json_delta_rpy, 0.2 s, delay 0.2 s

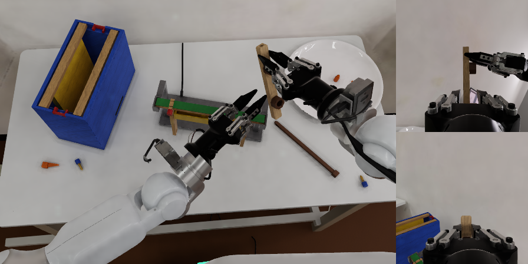R 560 -121 438, 79 54 -28, 57 -82 0, 20. L 505 -111 366, 65 -73 22, -71 -49 50, 34. Camera 108 26 1081, 40 -1 -91, -2 -100 0

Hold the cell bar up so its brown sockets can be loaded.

{"right": {"position": {"x": 0.5, "y": 0.1, "z": 0.4}, "grip": 0.00}, "left": {"position": {"x": 0.3, "y": 0.2, "z": -0.2}, "grip": 0.36}}
